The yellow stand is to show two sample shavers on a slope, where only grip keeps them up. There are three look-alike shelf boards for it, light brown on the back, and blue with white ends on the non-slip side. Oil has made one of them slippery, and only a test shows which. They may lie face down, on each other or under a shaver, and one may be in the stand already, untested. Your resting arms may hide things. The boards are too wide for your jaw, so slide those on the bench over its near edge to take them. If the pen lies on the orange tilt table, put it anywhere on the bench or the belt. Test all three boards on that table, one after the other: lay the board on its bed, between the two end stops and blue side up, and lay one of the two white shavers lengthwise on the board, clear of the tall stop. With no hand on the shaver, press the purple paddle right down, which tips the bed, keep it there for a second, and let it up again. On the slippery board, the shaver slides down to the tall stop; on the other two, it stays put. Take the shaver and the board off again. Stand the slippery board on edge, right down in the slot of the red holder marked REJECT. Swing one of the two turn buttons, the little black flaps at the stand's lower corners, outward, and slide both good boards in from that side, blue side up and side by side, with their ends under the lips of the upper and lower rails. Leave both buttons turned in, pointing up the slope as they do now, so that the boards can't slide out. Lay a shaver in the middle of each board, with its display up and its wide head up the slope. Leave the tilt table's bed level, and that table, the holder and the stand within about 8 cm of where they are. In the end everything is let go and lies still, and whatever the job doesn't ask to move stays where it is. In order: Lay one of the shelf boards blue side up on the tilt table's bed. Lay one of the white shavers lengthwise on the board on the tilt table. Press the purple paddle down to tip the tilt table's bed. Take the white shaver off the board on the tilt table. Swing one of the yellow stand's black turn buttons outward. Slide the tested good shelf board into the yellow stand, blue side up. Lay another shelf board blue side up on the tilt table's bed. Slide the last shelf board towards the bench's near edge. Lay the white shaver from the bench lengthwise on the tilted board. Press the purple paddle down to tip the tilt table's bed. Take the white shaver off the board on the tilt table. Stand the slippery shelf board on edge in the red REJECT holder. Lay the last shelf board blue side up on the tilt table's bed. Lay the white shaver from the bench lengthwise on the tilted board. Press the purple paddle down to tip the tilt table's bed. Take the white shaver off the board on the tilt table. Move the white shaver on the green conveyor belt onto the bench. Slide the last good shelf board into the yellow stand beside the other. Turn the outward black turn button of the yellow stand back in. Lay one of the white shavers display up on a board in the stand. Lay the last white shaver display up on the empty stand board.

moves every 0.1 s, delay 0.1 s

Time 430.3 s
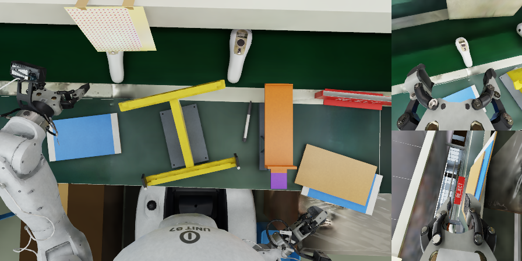C588 R604727193582496557514598486030e560660116 L411690293520556581597501475120e415683172

R514534502494514512500
R512529503494509510500
R510522504496506507500e496509507
R506511503498503503500e494505504
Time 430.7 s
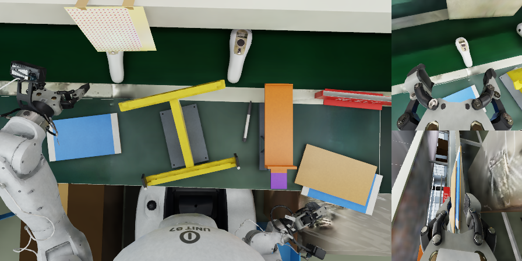C588 R609740193590515540494597477030e556665120 L411690293520556581597501475120e415683172

R503503500
R502500499
R502500499
R502500499
hold
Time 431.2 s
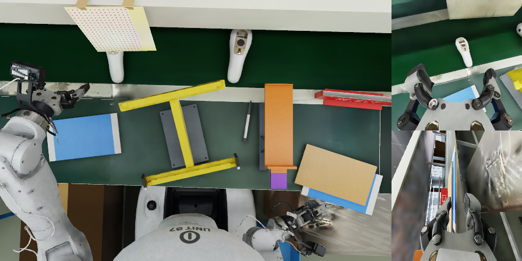C588 R609742194591517538492597476030e555667121 L411690293520556581597501475120e415683172

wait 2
R510500504
R520500508
R527498511
R527498513502500500500
